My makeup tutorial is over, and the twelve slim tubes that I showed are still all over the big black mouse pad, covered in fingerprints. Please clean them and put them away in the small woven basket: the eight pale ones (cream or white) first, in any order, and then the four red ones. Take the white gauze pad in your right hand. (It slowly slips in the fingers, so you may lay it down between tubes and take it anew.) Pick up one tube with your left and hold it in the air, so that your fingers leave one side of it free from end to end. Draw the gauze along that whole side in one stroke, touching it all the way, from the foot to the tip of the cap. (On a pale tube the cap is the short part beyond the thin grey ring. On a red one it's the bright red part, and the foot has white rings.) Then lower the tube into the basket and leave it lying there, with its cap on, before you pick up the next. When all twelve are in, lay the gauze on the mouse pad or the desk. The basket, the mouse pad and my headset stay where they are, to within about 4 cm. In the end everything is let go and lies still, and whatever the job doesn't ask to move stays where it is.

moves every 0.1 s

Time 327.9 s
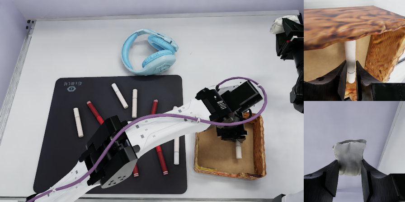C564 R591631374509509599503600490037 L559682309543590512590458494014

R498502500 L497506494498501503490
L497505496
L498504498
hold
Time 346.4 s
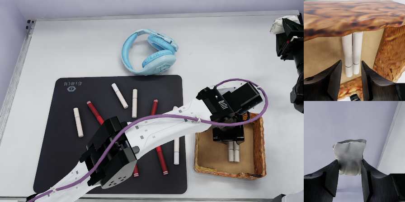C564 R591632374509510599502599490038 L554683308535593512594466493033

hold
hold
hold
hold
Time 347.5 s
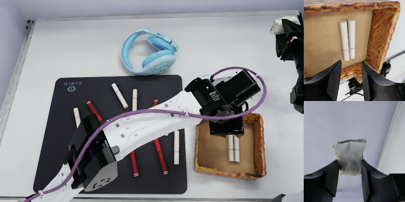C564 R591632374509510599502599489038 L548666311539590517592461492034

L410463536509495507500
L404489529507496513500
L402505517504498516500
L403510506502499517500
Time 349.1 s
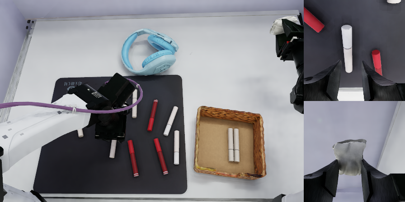C564 R591632374509510599502599489038 L462681310495598517600506499034

L492500499
L491500497
L491500497
L492500497
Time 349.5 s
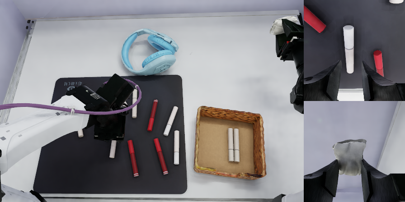C564 R591632374509510599502599489038 L460681310494598518600506499034

L495499499
L498500499
hold
hold
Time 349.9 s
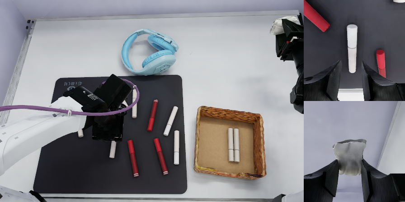C564 R591632374509510599502599489038 L459681310494598519600506499034

hold
L500507500
L500513500
L501515500
L501515501
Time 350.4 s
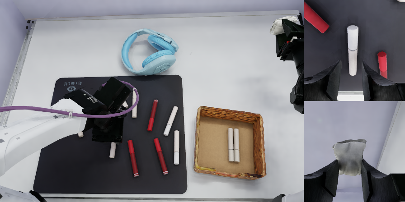C564 R591632374509510599502599489038 L459683310494598520600506499034

L502511502
L501510501
L500508500
L500508499
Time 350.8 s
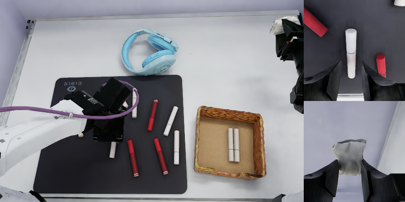C564 R591632374509510599502599489038 L460684311496598521600505499034

L499508498
L499508498497501501500
L499507498
L499505499
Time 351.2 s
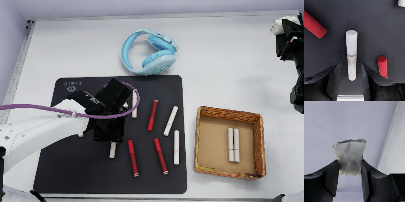C564 R591632374509510599502599489038 L459685310494598520600506499034

L500502499
hold
hold
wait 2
L501500499500500500466
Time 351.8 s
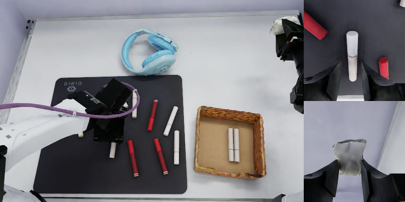C564 R591632374509510599502599489038 L459686310494598519600506498028

L501500499500500500466
L501500500500500500478
L501500500500500500487
L501500500500500500487
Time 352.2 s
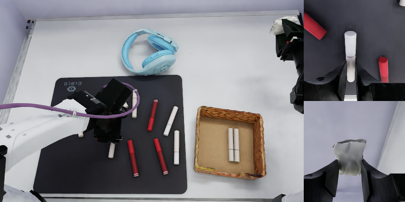C564 R591632374509510599502599489038 L459686310495598519600506498014

L501500500500500500487
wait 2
R489499501500497500490 L502488501501501499490
R479499502500495500490 L503477502502503499490
R453499503500489500490 L509465508510520494490
R429500503500484500490 L516454515518536489490
R412500499500480500490 L525450523530552486490
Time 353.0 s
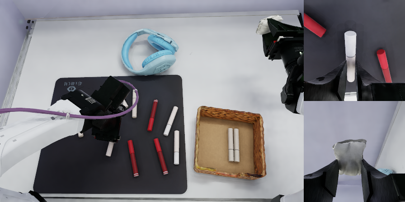C564 R577632375498510599503599490038 L461679312502597525598503482014

R407500495500479500490 L530454528538561486490
R409500489500480500490 L530462527545565491490
R411500484500480500490 L532464529550565494490
R412500478500480500490 L535456530557564496490
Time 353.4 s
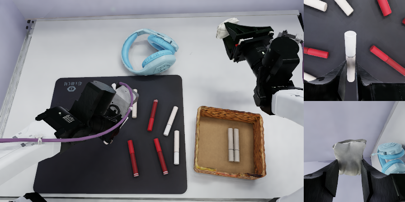C564 R547632373475510596505599491038 L469671317532583546574509434014

R414499474500480500490 L537445531563561497490
R418500470500480500490 L537434527570557499490
R421500467500481500490 L536426521574553500490
R427500464500482500490 L532418512578548502490
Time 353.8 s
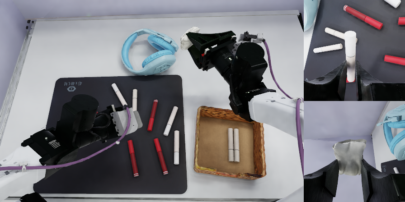C564 R521632364455510589507599492038 L478659319560554559533550420014

R431500463500483500490 L529412504581543503490
R439500462500484500490 L524412495578536503490
R444500462500485500490 L520414488575530503490
R450500463500486500490 L515423485565522501490
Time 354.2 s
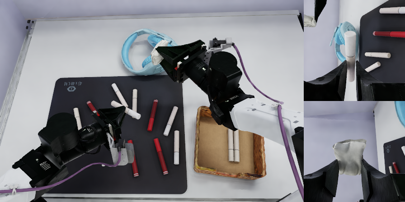C564 R500632353439510579508599494038 L483643315579520558507591459014

R454500464500487500490 L511432482556517500490
R460500466500488500490 L508446486540511498490
R464500467500489500490 L507457489527508497490
R469500470500490500490 L505467493518505496490
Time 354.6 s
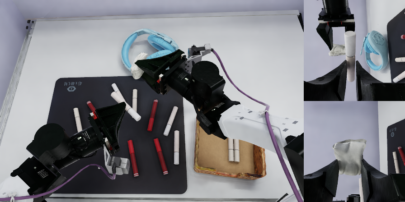C564 R488632344430510571509599495038 L484634312584504553502599489014

R472500472500491500490 L504475494512504496490
R476500475500492500490 L503479494509503496490
R479500478500493500490 L503481494507503496490
R484500483500495500490 L502484495506502497490
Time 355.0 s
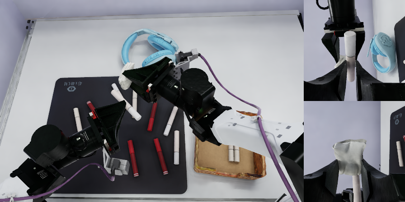C564 R480632335424510564509599496038 L485630310586498551504600497014

R488500487500496500490 L502489497504501498490
R490500490500497500490 L501496499
R491500490
R493500493 L499501502
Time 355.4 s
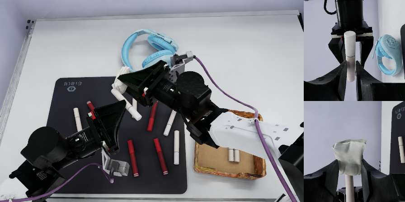C564 R477632332422510562509599496038 L485628309586495550506600500014

R495500495 L499502502
R497500496 L500502501
R497500497 L500502501
R497500497 L500502501
R497500497 L499502502
R497500497 L500502501
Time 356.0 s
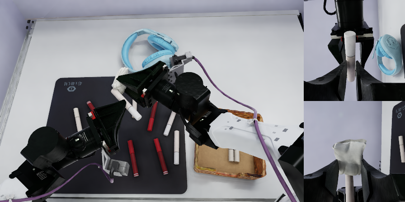C564 R476631332422510562509599496038 L485628309586495550506600500014

R498500497 L500502501
R498500498
R498500498 L500502501
R498501498
R499500498
R499500498
R499500498
R499500498
R499500498
R499500498
R499500498
R499500498
R499500498
R499500498
R499500498
R499500498
R499500498
hold
R504500492500498500490
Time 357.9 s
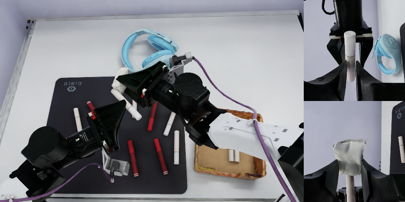C564 R476632332423510563510599496038 L485628310586496550505600500014

R510500485
R517499477
R522498473 L499497500
R523498471 L499494500
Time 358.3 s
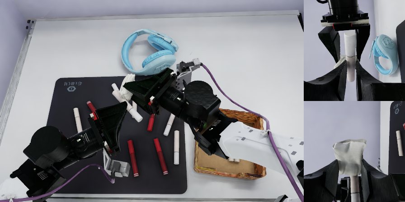C564 R482631326423510563510599495038 L486630309587498550504600498014

R523500472 L499493500
R523502472 L499493501
R523503472 L498493501
R523505472 L498493501
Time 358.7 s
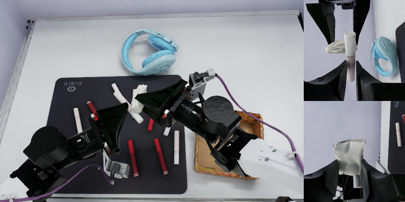C564 R490629316422508562508600497038 L486630308588498548504600498014

R523506473 L497493503502498498490
R522509475498498498490 L497494503502498498490
R522513477497499497490 L497494503
R523516494496503496490 L498495502
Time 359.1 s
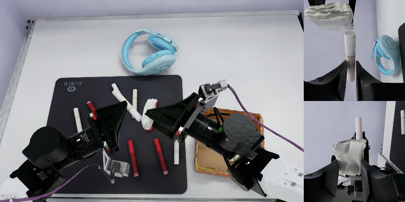C564 R495626306419504558505600501038 L486629309587496550505600499014

R527517516495510495490 L499498500
R536513550495520496490 L509500505489501498490
R547513575495527495490 L518500511479502495490
R557511591495532496490 L533500519463500492490
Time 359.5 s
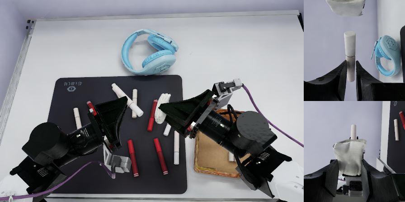C564 R503627310423505564506600499038 L486626311586495551508600496014

R560506595496533497490 L544506523450499490490
R564498593498532498490 L555517520436497489490
R568495590499531499490 L559526517427493489490
R576496585500531499490 L562535509421488490490
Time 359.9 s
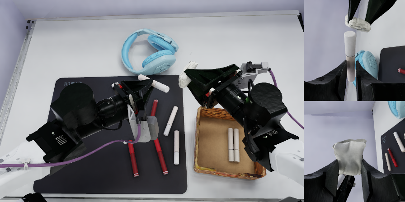C564 R522629337446510584507599493038 L504620324585510552523582447014

R581498581500530499490 L563541501418484492490
R586500575500530499490 L562547489418479494490
R590498571501529500490 L560550482419475496490
R594498564502529500490 L557555473421470499490
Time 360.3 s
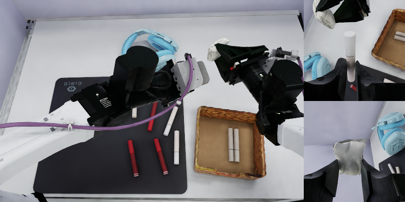C564 R545630355468512594506599489038 L526627329579538549541527413014

R599498559502529499490 L555556467423466502490
R600500551502528499490 L551561460427460505490
R602501546502527499490 L548564455430457508490
R589502536502523499490 L540573451436453512490
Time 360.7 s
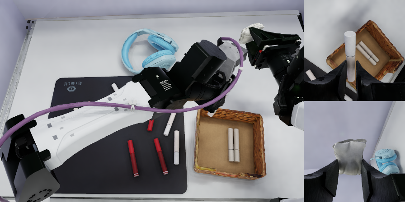C564 R570631368489512599503599488038 L546642324565566538568473432014

R577503528502520499490 L533580449440451516490
R564502521502517499490 L517585454451456520490
R558500518502516499490 L505586459461462522490
R547499514502513499490 L490576467472474522490
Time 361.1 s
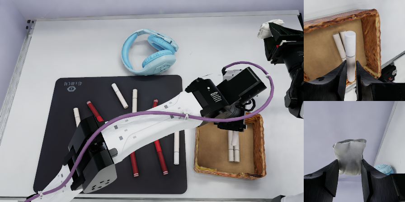C564 R583632372499512599502599488038 L555667313542587525590463477014

R538499511502511499490 L485563475481483519490
R530499509502510499490 L484543483488490515490
R527499509501509499490 L486529486492495511490
R527500509501509499490 L490517487495498508490
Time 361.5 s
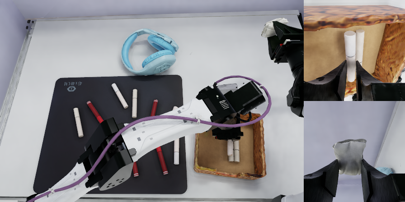C564 R585632372501511599502599489038 L552680311531593520595470492014

R527500508501509499490 L491512487496500507490
R524501507501508499490 L491511488496501507490
R518501504500507499490 L491511488496501507490
R510499502500504499490 L491511487497501507490
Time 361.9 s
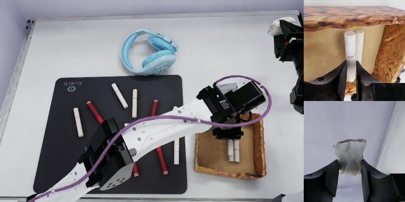C564 R590632374506511599502599489038 L552680311530593520595470493014

R504497501 L490512487496501507490
L490512488497501506490
L492510491497501505490
L495507493498501503490
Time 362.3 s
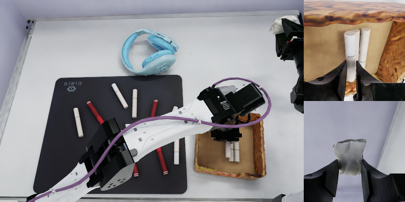C564 R591632374508510599502599490038 L550681309527595518596474493014

L496506495499501503490
L497505498
L498503499
hold
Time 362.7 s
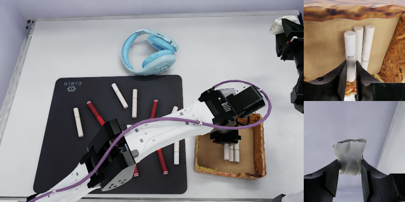C564 R591632374508510599503599489038 L549683308525595517597476493014

hold
hold
hold
hold
hold
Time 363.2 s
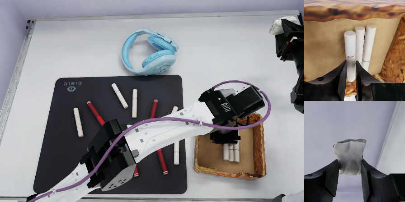C564 R591632374508511599503599489038 L549683308524595517597476493014

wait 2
L501499501500500499521
L501499501500500499521
L501498501500500499519
L502497500
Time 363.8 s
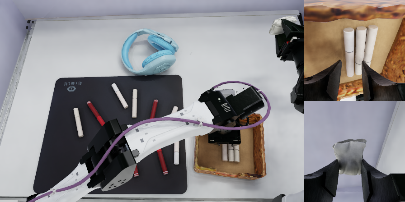C564 R591632374508511599503599489038 L548684308524596517597477493033

L502497501
L502497501
L502497501
L503487500501501497500
